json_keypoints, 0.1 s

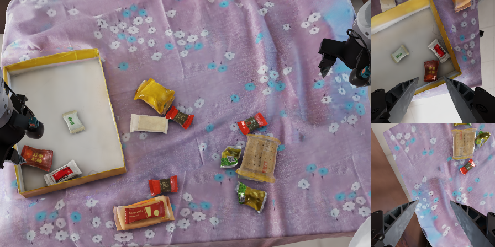R 294 -444 157, 0 0 -100, 71 71 0, 66. L 463 188 102, -4 1 -100, -83 55 4, 53. Camera 100 2 825, 34 -17 -93, -44 -90 0
{"right": {"points": [294.2, -444.3, 277.4, 263.5, -474.5, 157.5, 324.1, -414.1, 157.3]}, "left": {"points": [467.4, 186.2, 222.2, 432.7, 208.2, 103.6, 493.5, 167.7, 100.9]}}

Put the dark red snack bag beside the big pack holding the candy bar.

{"right": {"points": [294.5, -444.3, 277.6, 263.9, -474.5, 157.7, 324.3, -414.2, 157.5]}, "left": {"points": [468.1, 185.0, 209.2, 432.1, 210.7, 90.8, 495.8, 163.3, 87.8]}}
